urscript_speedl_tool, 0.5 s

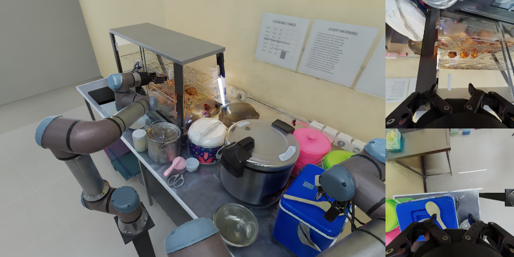R 481 655 364, 7 100 7, -80 10 -59, 88. L -186 522 1133, 63 24 74, -76 0 65, 87. Camera 1062, 0 63 78, 100 0 0

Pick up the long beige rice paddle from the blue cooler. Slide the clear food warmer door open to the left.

speedl(in_tool([-0.081, -0.071, 0.058, -0.18, 0.07, -0.75]), a=5) # right
rq_move(0) # right
speedl(in_tool([0.000, 0.000, 0.000, 0.00, 0.00, 0.00]), a=5) # left
rq_move(0) # left
